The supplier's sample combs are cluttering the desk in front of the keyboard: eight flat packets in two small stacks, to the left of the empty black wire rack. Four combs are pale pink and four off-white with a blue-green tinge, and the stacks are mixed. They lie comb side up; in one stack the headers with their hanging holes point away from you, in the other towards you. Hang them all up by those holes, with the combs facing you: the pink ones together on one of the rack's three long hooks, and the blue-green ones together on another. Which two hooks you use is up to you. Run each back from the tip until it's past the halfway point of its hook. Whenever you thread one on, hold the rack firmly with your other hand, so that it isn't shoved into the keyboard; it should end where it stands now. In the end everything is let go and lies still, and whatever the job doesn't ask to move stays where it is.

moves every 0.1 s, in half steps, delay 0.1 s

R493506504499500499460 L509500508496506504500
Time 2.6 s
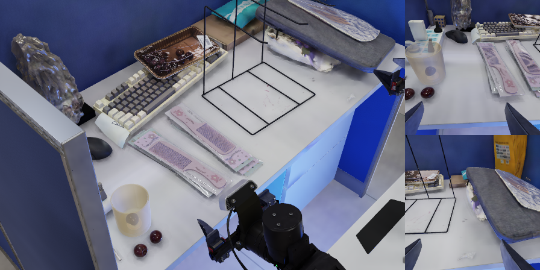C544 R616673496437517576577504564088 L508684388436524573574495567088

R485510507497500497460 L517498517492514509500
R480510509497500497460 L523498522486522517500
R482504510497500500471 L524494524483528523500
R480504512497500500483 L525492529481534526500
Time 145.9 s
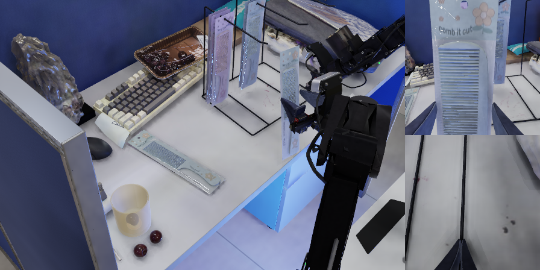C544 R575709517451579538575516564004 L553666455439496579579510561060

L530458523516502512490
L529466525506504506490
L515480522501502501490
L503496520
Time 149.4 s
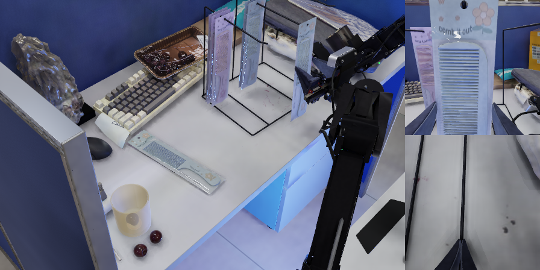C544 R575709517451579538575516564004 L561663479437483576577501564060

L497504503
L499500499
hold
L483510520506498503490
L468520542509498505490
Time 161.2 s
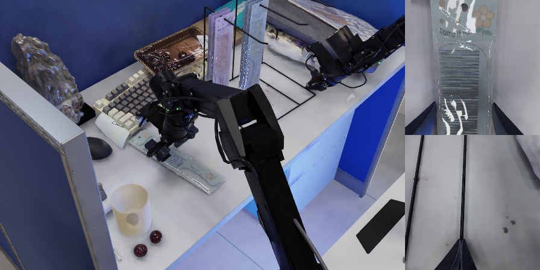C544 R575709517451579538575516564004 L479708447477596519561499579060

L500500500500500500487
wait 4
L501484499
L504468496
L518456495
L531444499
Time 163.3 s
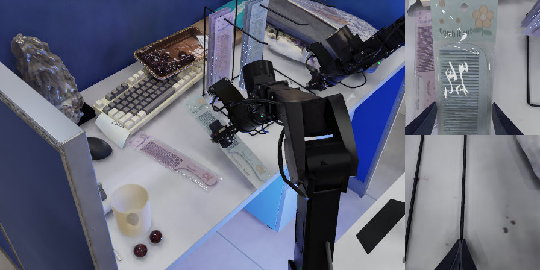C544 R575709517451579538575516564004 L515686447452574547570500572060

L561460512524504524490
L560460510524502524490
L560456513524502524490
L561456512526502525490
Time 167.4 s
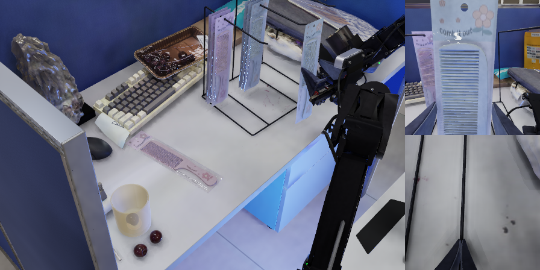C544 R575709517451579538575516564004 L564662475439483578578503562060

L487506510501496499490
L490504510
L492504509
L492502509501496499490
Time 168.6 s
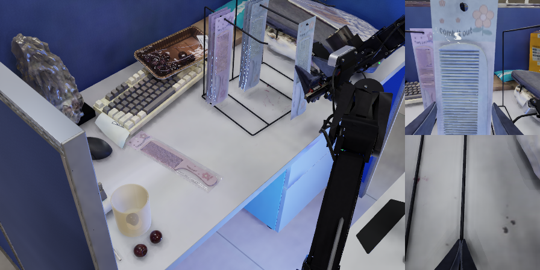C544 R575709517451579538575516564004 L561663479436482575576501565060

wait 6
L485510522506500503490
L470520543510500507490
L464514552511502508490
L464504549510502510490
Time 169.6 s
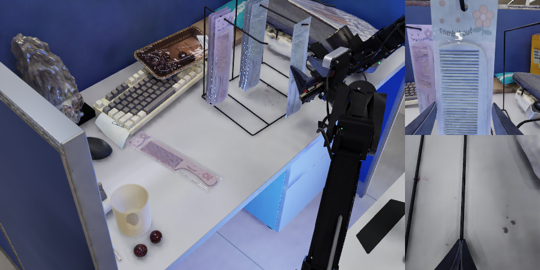C544 R575709517451579538575516564004 L557666485437477574576500565060

L461494546510500507490
L464494549507502507490
L461494549503502506490
L464494549
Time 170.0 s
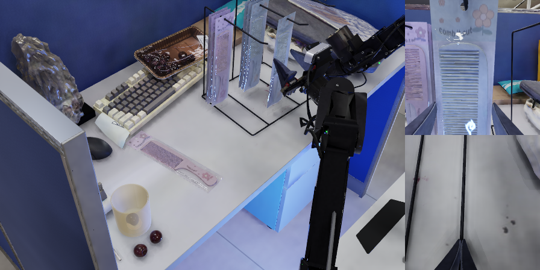C544 R575709517451579538575516564004 L548666494437472572575500566060

L470494546
L475494540
L481494531
L492496520
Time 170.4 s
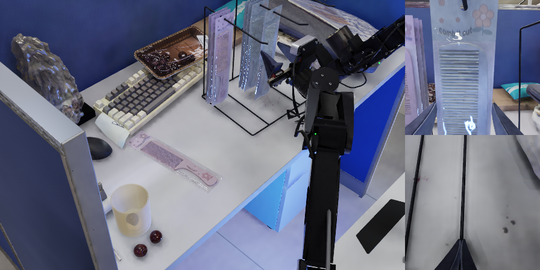C544 R575709517451579538575516564004 L542666501437472572575500566060

L495494517
L495494517
L490494516
L490494516
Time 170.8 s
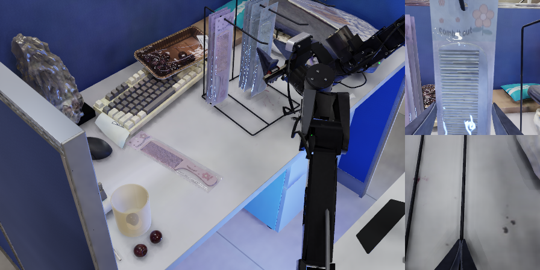C544 R575709517451579538575516564004 L540666503437472573575501566060

L493494516
L493492516
L493492513
L497494509
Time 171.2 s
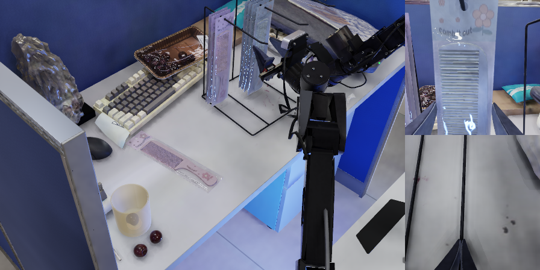C544 R575709517451579538575516564004 L538666506437472573576501566060

L501494504
L504494504
L504492504
L503494503
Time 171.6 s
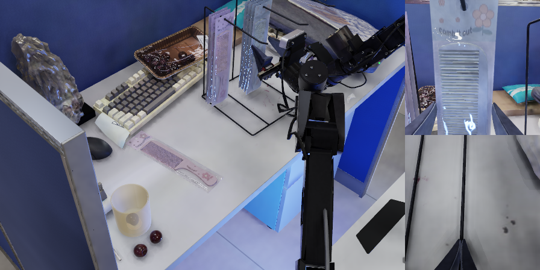C544 R575709517451579538575516564004 L538666506437472573576501566060

L504492501
L503494500
L501494501
L501496501
L503496500
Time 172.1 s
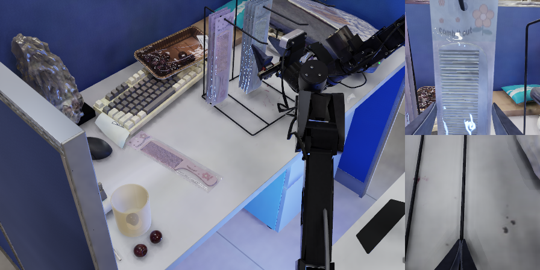C544 R575709517451579538575516564004 L538665506438472573576500565060

hold
hold
L503498500501500499528
L503498497500500500528
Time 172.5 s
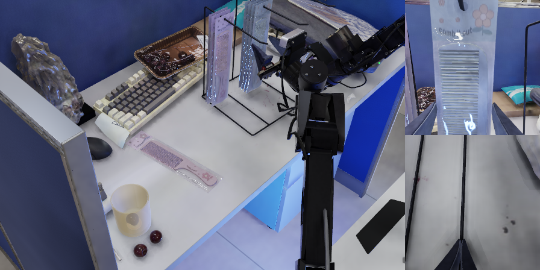C544 R575709517451579538575516564004 L538665506438472573576500565066

L510500487500500500521
L515502478
L511500469
L501500462
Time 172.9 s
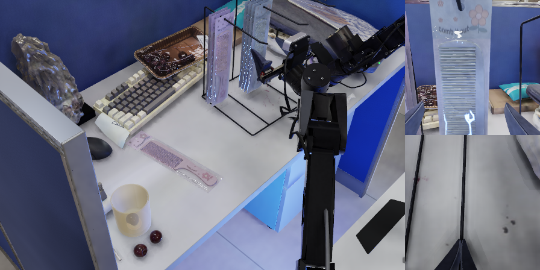C544 R575709517451579538575516564004 L542667504440472574578501563087

L482506458
L474510455
L462512453496494493500
L455514451491494486500
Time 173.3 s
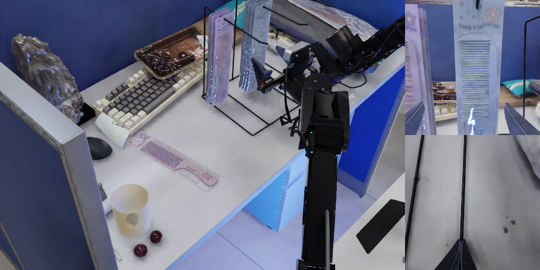C544 R575709517451579538575516564004 L539670496439474574577502564087

L447518449483494475500
L441528449474494469500
L438532449471492467500
L437538450470492468500
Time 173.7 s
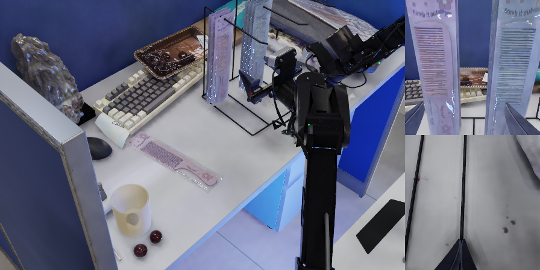C544 R575709517451579538575516564004 L529672486434493575575498566087

L454532464478494476500
L454532464477494478500
L451536458474496475500
L454528461478494479500
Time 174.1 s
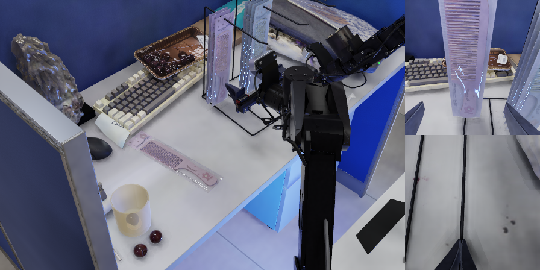C544 R575709517451579538575516564004 L522676480434515574574497567087

L450530460480494478500
L441536454476494476500
L453528460478494479500
L451530458477494478500
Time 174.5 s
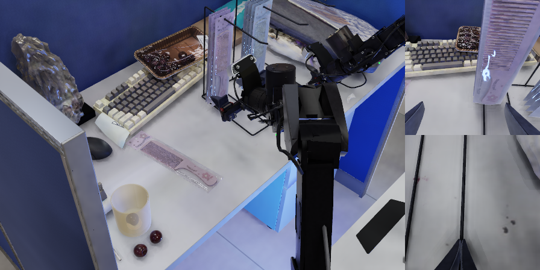C544 R575709517451579538575516564004 L511680473435532569571495570087

L445534456473494476500
L454524464480496481500
L450524463478494479500
L444528457474494475500
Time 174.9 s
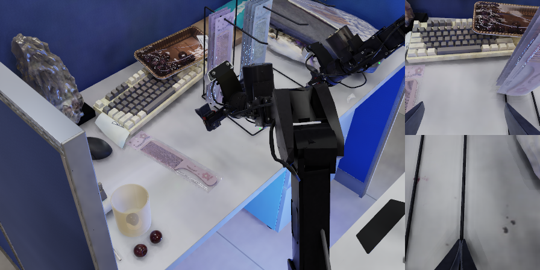C544 R575709517451579538575516564004 L503685467440550562570495572087

L457520464478494482500
L457522461476494479500
L447526457471494475500
L444530454467494468500
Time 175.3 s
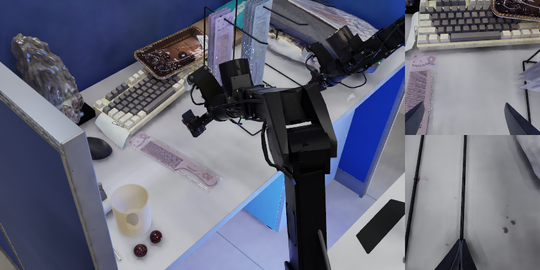C544 R575709517451579538575516564004 L495687462448566554568494573087

L444540449463494470500
L470532462473496479500
L478528468473498479500
L477524472473498476500
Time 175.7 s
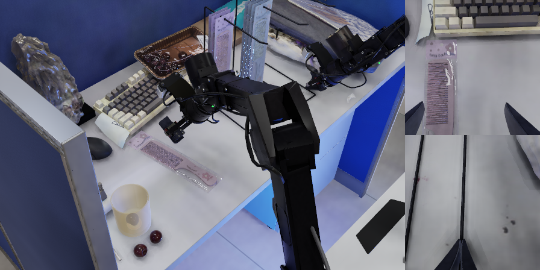C544 R575709517451579538575516564004 L487691457459581541565495576087

L477520472476496482500
L475522465474496484500
L480518472476498482500
L485516475477498483500
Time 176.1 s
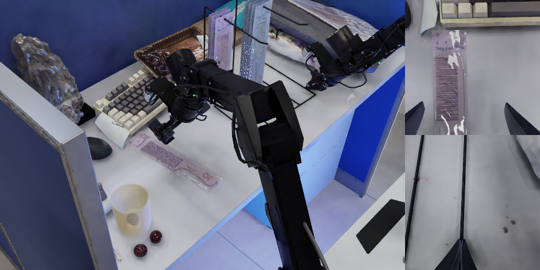C544 R575709517451579538575516564004 L482693454469590530563496578087

L488516475480498486500
L488516475483498489500
L490514479486500492500
L487512479484498493500
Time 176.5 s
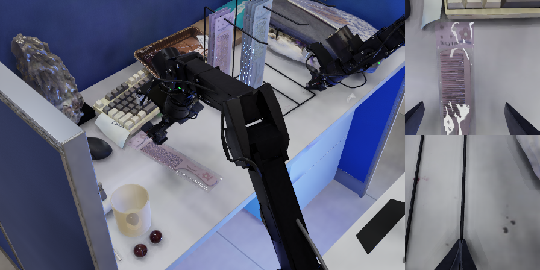C544 R575709517451579538575516564004 L480695451476594523562497579087

L485512480484498493500
L490512479487500493500
L494510480491500497500
L497506486494500500500
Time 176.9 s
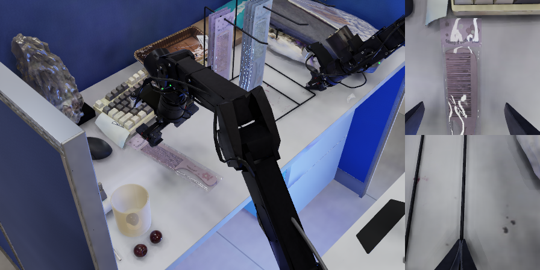C544 R575709517451579538575516564004 L478696450479596519561497579087

L498504490493500502500
L497502492
L497502492
L497506492
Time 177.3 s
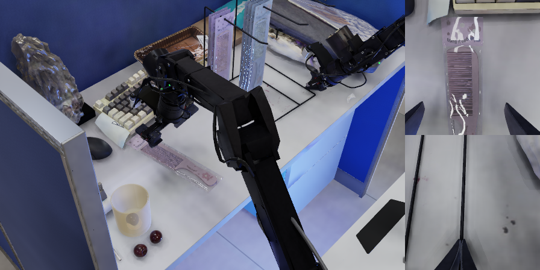C544 R575709517451579538575516564004 L478696450479596518561499579087

L497504494
hold
hold
hold
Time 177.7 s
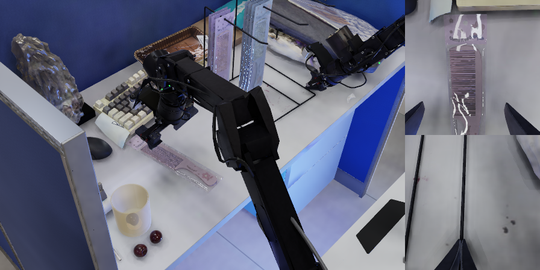C544 R575709517451579538575516564004 L477696449479596516561500579087

hold
L501520499503498500489
L501538499506496500489
L501540501507496501493
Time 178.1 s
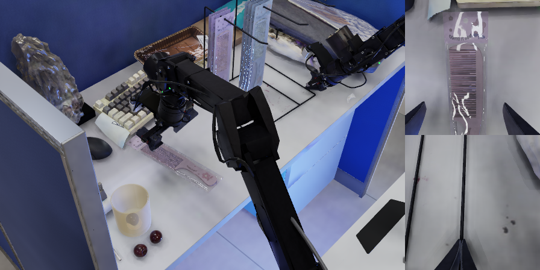C544 R575709517451579538575516564004 L478701448480597515561501579077

L496522507511496503500
L496504510510496504500
L496504507507498501500
L499506504
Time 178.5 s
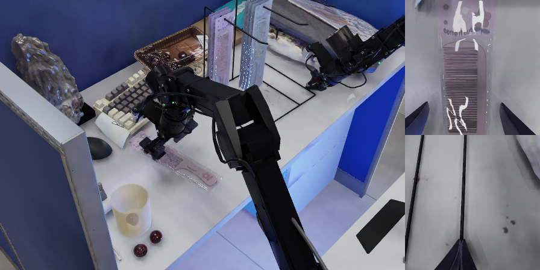C544 R575709517451579538575516564004 L478706448478596518560499580077

L500508503
L500510503
L499506504
L499508504
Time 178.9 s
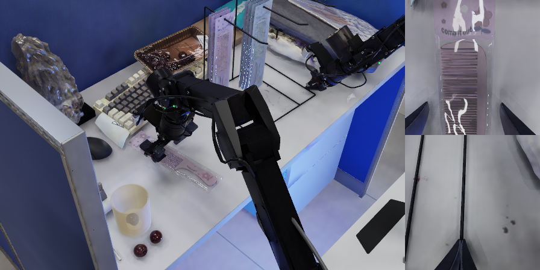C544 R575709517451579538575516564004 L478708448478596518560499580077

L500512503
L501514501
L501510501
L500504503
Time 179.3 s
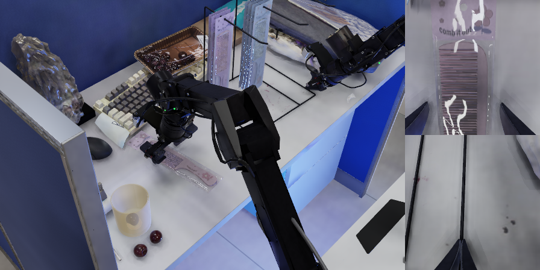C544 R575709517451579538575516564004 L478709448477596518560499580077

hold
hold
hold
hold
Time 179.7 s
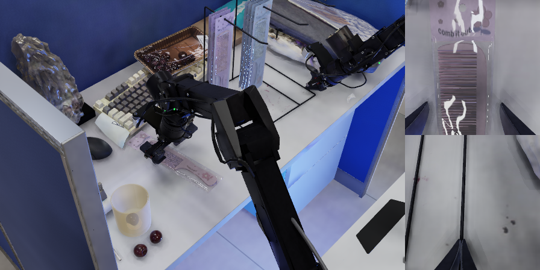C544 R575709517451579538575516564004 L478709449478596519560498580077

hold
hold
L500500500500498500470
L500500500500498500470
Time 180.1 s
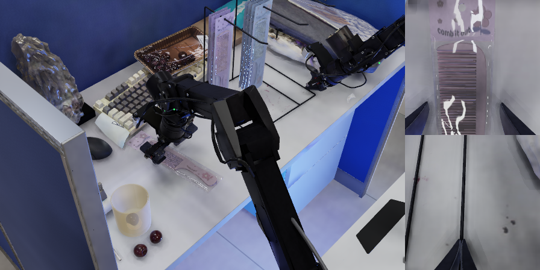C544 R575709517451579538575516564004 L478709449478596519560498580066

L500500500500500500481
L500500500500500500486
L500500500500500500486
L500500500500500500486
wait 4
L510492493
L517486486
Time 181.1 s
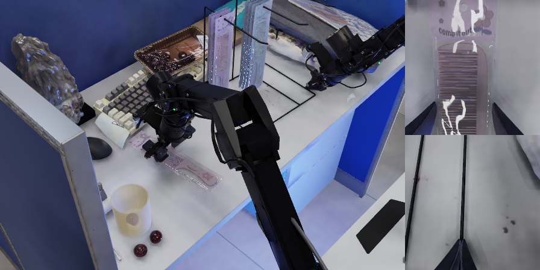C544 R575709517451579538575516564004 L478709449478596519560497580061

L531472482504502507490
L536458485512502514490
L540440496523504525490
L540432502532506533490
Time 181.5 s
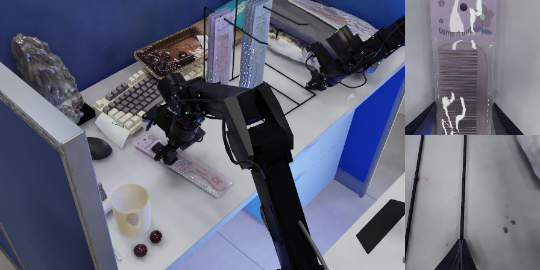C544 R575709517451579538575516564004 L486705444473593524561498579061

L545426505535506536490
L548422508535506536490
L551420508535504536490
L552420506535504536490
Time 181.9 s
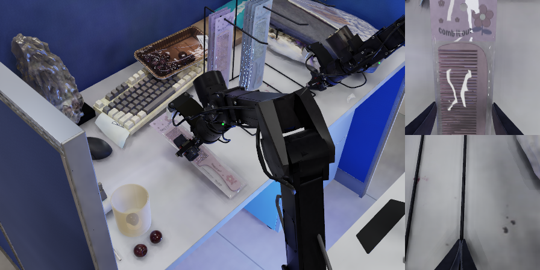C544 R575709517451579538575516564004 L497693443457580542566496575061

L555422506533504535490
L558422506533502535490
L558424506535502536490
L557426505535502536490
